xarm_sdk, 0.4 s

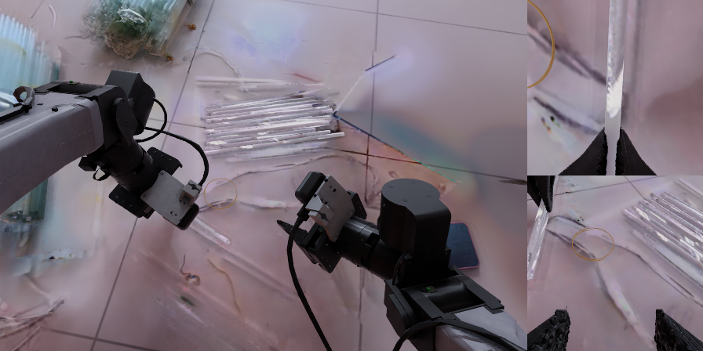R 288 -72 90, 56 65 -51, 79 -61 8, 54. L 326 135 27, -11 -22 -97, -82 56 -4, 6. Camera 122 -7 581, 42 -3 -91, -3 -100 2
right.set_servo_cartesian([288.2, -72.2, 89.5, 171.2, -58.9, 59.9])
right.set_gripper_position(493)
left.set_servo_cartesian([326.4, 135.1, 27.0, -177.9, -14.1, -124.9])
left.set_gripper_position(54)

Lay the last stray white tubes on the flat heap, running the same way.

right.set_servo_cartesian([288.2, -72.1, 89.5, 171.2, -58.9, 59.8])
right.set_gripper_position(489)
left.set_servo_cartesian([330.4, 133.2, 37.3, -176.3, -13.5, -125.5])
left.set_gripper_position(0)
